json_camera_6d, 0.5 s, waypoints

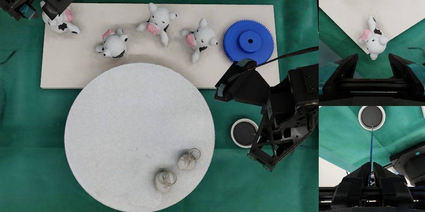R 223 61 543, 22 38 90, 63 -76 17, 3. L -235 -217 613, -1 18 98, -61 78 -15, 56. Camera 677, 3 -20 -98
{"right": {"position": [0.223, 0.061, 0.543], "rotation": [-0.746, -0.529, 0.405, 0.630, -0.757, 0.171], "gripper": 0.003}, "left": {"position": [-0.235, -0.217, 0.613], "rotation": [0.791, 0.604, -0.101, -0.612, 0.776, -0.152], "gripper": 0.056}}

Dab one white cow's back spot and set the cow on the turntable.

{"right": {"position": [0.223, 0.060, 0.543], "rotation": [-0.747, -0.529, 0.402, 0.629, -0.759, 0.169], "gripper": 0.000}, "left": {"position": [-0.236, -0.211, 0.620], "rotation": [0.790, 0.606, -0.094, -0.612, 0.771, -0.176], "gripper": 0.056}}
